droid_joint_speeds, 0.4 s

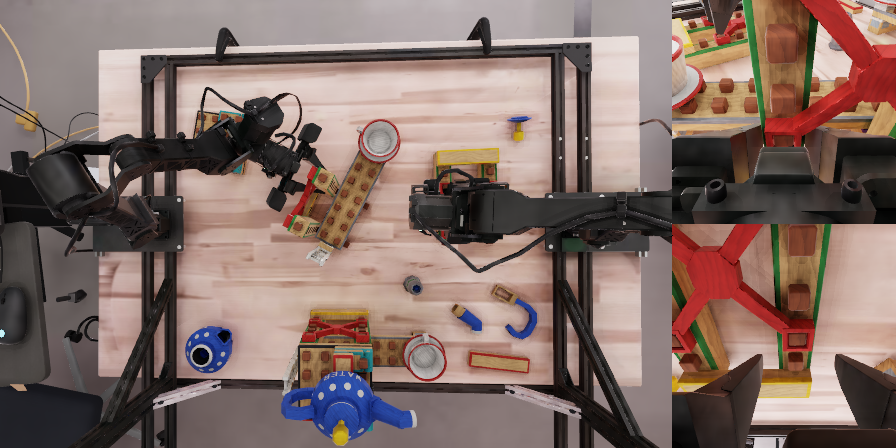R joints -3 94 57 -51 21 -94, 77 -183 69, 36 1 -93, -2 100 0, 50. L joints 33 106 38 27 52 -144, 85 74 67, -41 -81 -41, -89 46 -2, 31. Camera -2 8 850, 0 5 -100, 0 -100 -5

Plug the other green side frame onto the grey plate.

[-0.08, 0.18, -0.21, 0.43, 0.00, -0.08, 0.39, 0.00, 0.00, 0.00, 0.00, 0.00, 0.00, 1.00]
